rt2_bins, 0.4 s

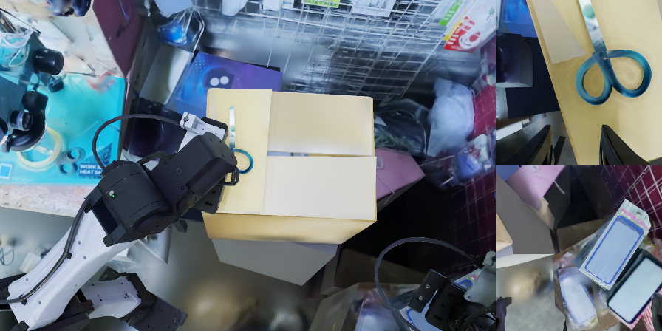R 280 -277 298, 46 0 -89, -1 -100 0, 98. L 253 172 342, 54 9 -84, 18 -98 0, 33. Camera 69 -15 1054, 30 17 -94, 49 -87 0

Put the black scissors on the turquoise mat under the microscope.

0 128 128 128 128 128 128 0 155 99 126 120 119 156 173
